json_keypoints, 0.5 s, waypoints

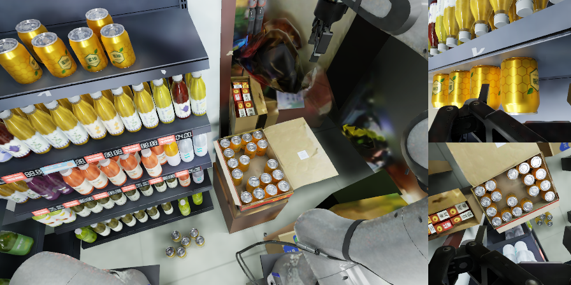R 584 -365 -38, 0 0 -100, -96 27 1, 89. L 411 479 60, 75 -42 -50, 49 87 0, 89. Camera -21 -4 410, 55 -5 -84, -8 -100 0
{"right": {"points": [584.3, -365.6, 81.6, 636.2, -379.6, -38.7, 531.4, -350.4, -38.1]}, "left": {"points": [320.5, 529.7, 120.1, 437.6, 526.2, 59.9, 384.1, 431.5, 59.4]}}

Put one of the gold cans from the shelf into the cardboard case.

{"right": {"points": [584.2, -365.7, 81.7, 636.2, -379.7, -38.6, 531.4, -350.4, -38.1]}, "left": {"points": [405.7, 481.1, 91.8, 523.2, 480.9, 32.1, 472.4, 384.6, 31.7]}}
